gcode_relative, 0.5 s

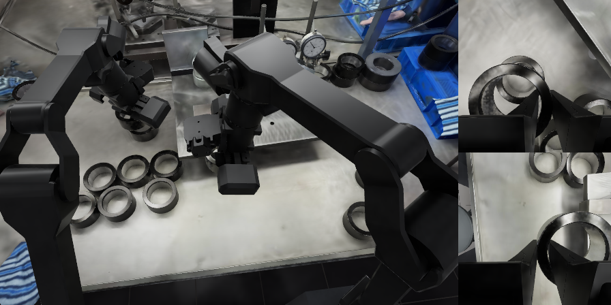R 285 -27 156, -3 23 -97, 100 -1 -3, 9. L 482 155 90, 17 -15 -97, -59 -81 2, 10. Camera 9 -8 632, 54 -5 -84, -11 -99 -1

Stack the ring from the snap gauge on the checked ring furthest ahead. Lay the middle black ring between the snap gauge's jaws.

T1 G91 G1 X0.0 Y0.0 Z0.0 A0.0 B0.0 C0.0 S0.0
T2 G91 G1 X7.4 Y-6.2 Z-21.3 A0.0 B0.0 C0.0 S0.0
